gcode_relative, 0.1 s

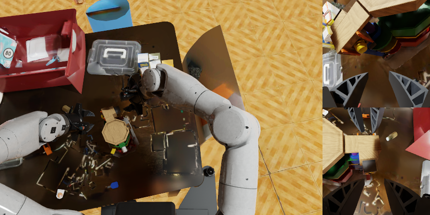R 487 123 218, -1 59 -81, 93 30 20, 34. L 429 271 173, 39 -40 -83, -86 15 -48, 44. Camera 69 -40 1194, 38 2 -92, 1 -100 -1

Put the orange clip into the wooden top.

T1 G91 G1 X-0.6 Y-1.0 Z1.4 A1.1 B0.1 C-0.7 S33.4
T2 G91 G1 X0.0 Y0.0 Z0.0 A0.0 B0.0 C0.0 S44.1
